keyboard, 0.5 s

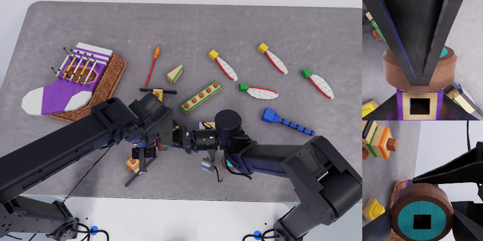R -42 707 242, -99 16 2, -16 -98 -14, 51. L -86 713 239, 15 98 13, 2 13 -99, 31. Camera 824, 0 92 39, 100 0 0

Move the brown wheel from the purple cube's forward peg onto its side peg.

R> a1 s1 x15 L> a1 w1 z14
